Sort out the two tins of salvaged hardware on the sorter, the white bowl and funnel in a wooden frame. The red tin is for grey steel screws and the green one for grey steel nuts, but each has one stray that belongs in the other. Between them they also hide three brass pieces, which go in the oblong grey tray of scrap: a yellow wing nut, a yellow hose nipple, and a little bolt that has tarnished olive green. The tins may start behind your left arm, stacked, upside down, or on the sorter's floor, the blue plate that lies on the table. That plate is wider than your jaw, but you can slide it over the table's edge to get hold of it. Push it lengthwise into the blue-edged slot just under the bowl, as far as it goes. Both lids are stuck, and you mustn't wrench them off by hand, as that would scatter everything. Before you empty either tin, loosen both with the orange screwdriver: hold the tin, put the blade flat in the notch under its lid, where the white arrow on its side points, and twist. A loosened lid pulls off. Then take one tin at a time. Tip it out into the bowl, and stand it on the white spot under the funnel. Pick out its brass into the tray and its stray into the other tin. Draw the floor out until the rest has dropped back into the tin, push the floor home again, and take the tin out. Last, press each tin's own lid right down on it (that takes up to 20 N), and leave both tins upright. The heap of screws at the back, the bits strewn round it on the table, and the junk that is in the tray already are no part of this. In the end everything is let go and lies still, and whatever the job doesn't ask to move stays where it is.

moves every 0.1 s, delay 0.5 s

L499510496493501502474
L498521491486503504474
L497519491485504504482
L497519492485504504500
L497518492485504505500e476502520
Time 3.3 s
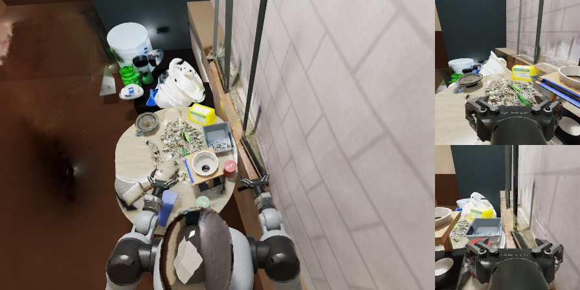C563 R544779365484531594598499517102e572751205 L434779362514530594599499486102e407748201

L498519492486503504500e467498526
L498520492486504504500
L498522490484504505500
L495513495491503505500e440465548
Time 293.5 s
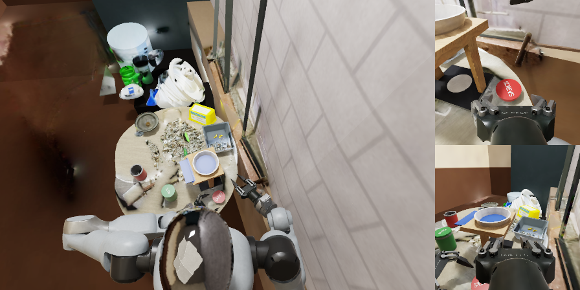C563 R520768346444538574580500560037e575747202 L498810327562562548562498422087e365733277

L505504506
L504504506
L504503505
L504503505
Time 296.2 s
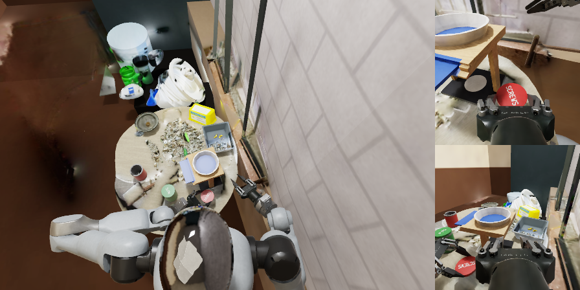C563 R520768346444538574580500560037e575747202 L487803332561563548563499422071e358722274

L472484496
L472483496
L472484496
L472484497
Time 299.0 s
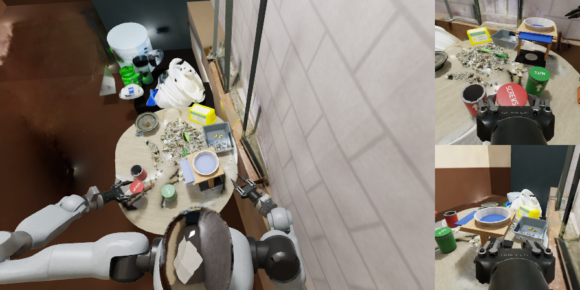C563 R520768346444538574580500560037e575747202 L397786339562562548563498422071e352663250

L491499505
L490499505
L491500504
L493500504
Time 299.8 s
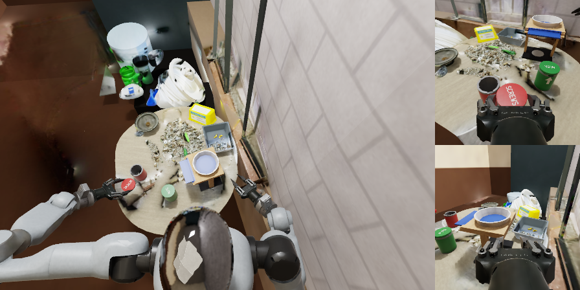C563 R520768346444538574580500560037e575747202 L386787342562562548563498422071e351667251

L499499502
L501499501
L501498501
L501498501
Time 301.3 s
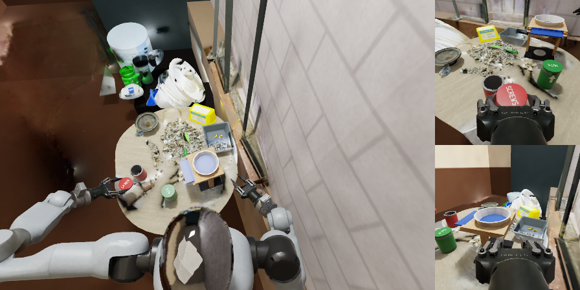C563 R520768346444538574580500560037e575747202 L383787343562562548563498422071e350669252

L508503531
L504501519
L502506513
L501512512
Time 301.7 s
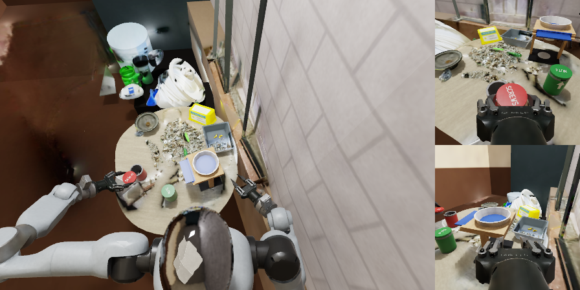C563 R520768346444538574580500560037e575747202 L387788353562562548562498422071e349675254

L503508508
L499509502
L497511500
L498510499
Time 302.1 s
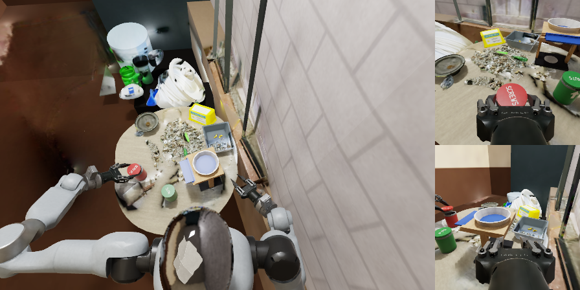C563 R520768346444538574580500560037e575747202 L390789364562562548562499422071e348684257

L498509497
L498511496
L497513495
L496516493
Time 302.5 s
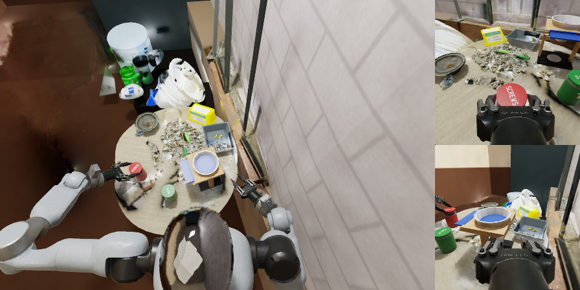C563 R520768346444538574580500560037e575747202 L390792366562561549562499422071e348688259

L496518491
L495520489497499501490
L496516490
L498513492
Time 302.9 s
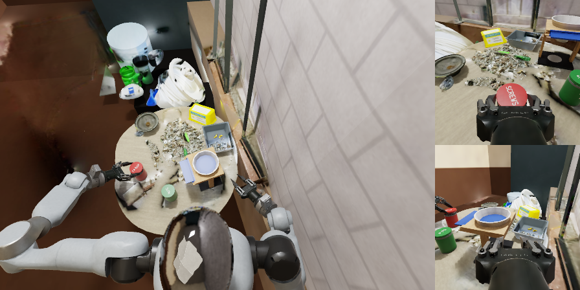C563 R520768346444538574580500560037e575747202 L391792367563560549562500422071e348689259

L499512492
L499512492
L499512492
L499512492
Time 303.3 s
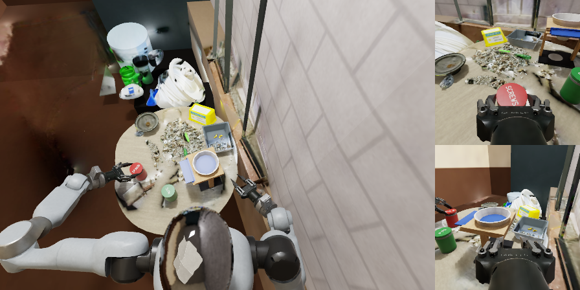C563 R520768346444538574580500560037e575747202 L390794367563560550562500422071e349690260

L499512492
L499512492
L499512492
L499512492
L499512492
L499512492
L499512492
L499514491
L499516490
L499516490
L499514492
L499511492
L499511492
L499511492
L499511492
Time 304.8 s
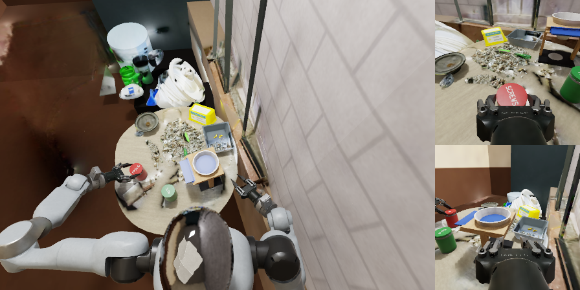C563 R520768346444538574580500560037e575747202 L390795366563560550563500422071e349690260

L499511492
L499511492
L499511492
L499511492
L499511492
L499511492
L499511492
L500508494
L500505496
L500503498
L501500499
L501501499499500501518
L501502498499500501518
L501502498499500500515
L499501499
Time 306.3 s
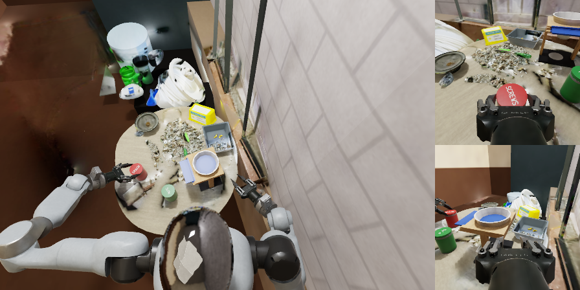C563 R520768346444538574580500560037e575747202 L390796367562560550563499422071e349690260

L499501499
L498502499
L499502499
L490498493
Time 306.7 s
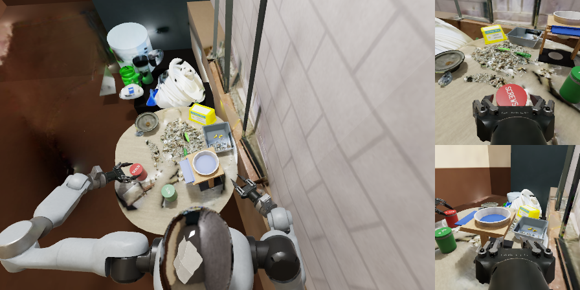C563 R520768346444538574580500560037e575747202 L391796366562561549563499422086e349690260

L481494487
L475494483
L476495482
L486499488
L487500490
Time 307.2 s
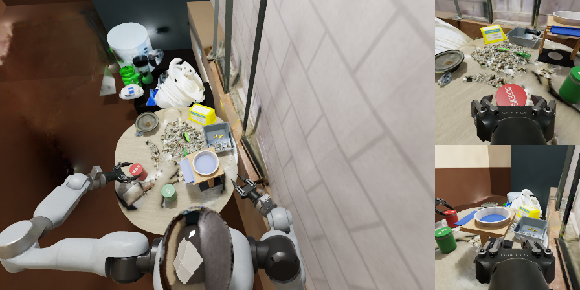C563 R520768346444538574580500560037e575747202 L391795366563561549563498422088e349690260

L487497489
L483498489
L489500493
L492501493
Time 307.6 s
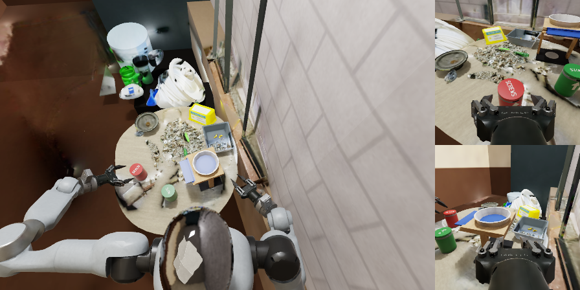C563 R520768346444538574580500560037e575747202 L383792361562561549563499422088e348684257

L492500493
L491500493
L492500494
L492500493
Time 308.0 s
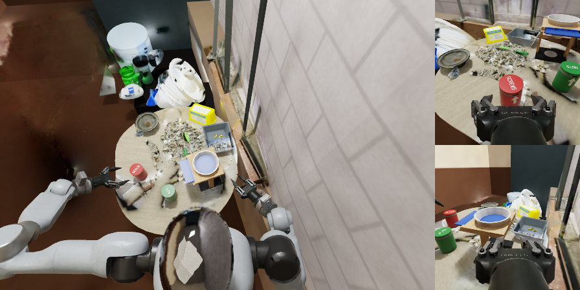C563 R520768346444538574580500560037e575747202 L379790357562561549563499422088e348681256

L491500493
L492501494
L495502496
L497502497
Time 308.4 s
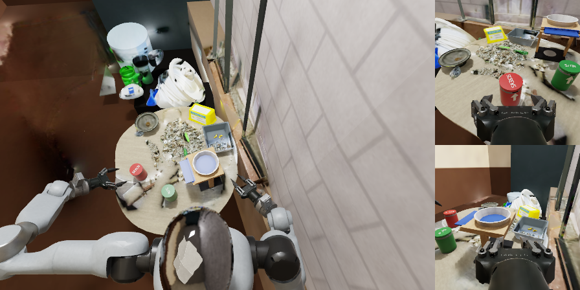C563 R520768346444538574580500560037e575747202 L376789356562561549563499422088e349680256

L497502497
L498502497
L499501499
hold
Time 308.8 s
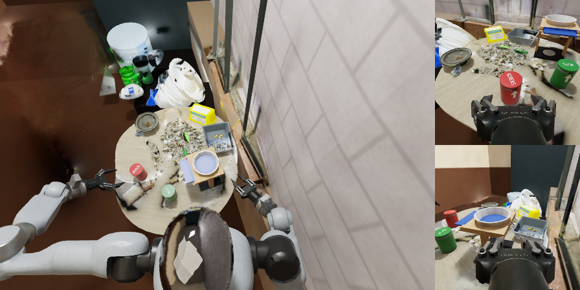C563 R520768346444538574580500560037e575747202 L374788354562561549563499422088e349678255

hold
hold
hold
hold
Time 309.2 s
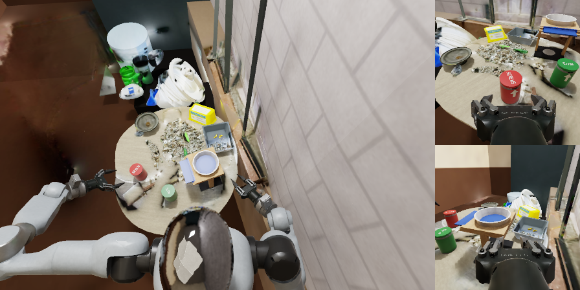C563 R520768346444538574580500560037e575747202 L374788354562561549563499422088e349678255

hold
hold
hold
hold
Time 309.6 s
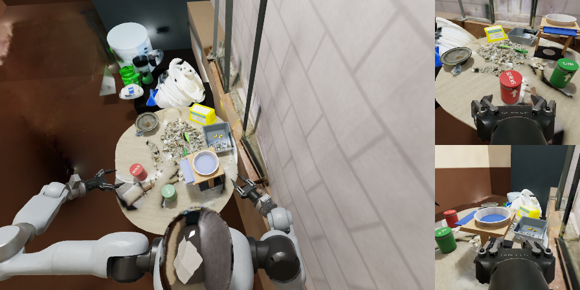C563 R520768346444538574580500560037e575747202 L374788354562561549563499422088e349678255

hold
hold
hold
hold
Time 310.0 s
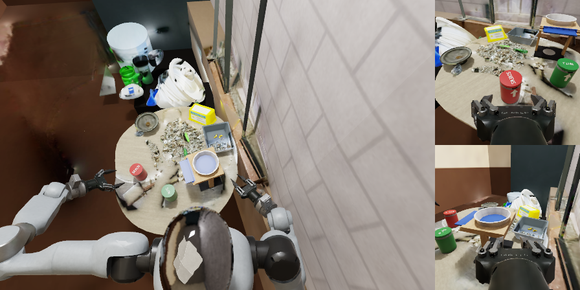C563 R520768346444538574580500560037e575747202 L374789353562561549563498422088e349678255

hold
hold
hold
hold
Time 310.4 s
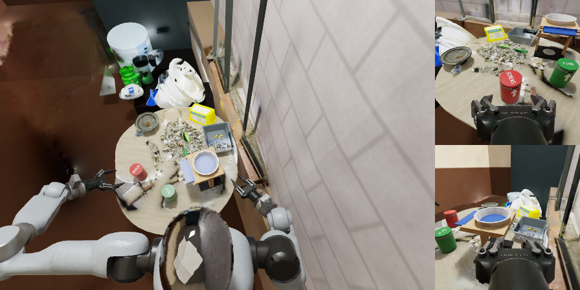C563 R520768346444538574580500560037e575747202 L374789353562561549563498422088e349678255

done
